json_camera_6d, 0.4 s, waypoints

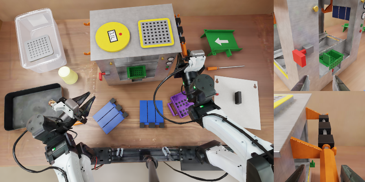R 184 -147 621, -11 -93 36, 99 -10 4, 34. L -178 23 600, 63 -72 29, 77 60 -19, 24. Camera 783, -1 -30 -96
{"right": {"position": [0.184, -0.147, 0.621], "rotation": [-0.005, -0.360, -0.933, 0.994, -0.105, 0.035], "gripper": 0.034}, "left": {"position": [-0.178, 0.023, 0.600], "rotation": [0.040, -0.341, -0.939, 0.775, 0.604, -0.186], "gripper": 0.024}}

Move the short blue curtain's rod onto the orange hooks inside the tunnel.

{"right": {"position": [0.188, -0.148, 0.624], "rotation": [-0.019, -0.362, -0.932, 0.994, -0.103, 0.020], "gripper": 0.034}, "left": {"position": [-0.178, 0.022, 0.600], "rotation": [0.040, -0.342, -0.939, 0.776, 0.603, -0.186], "gripper": 0.024}}
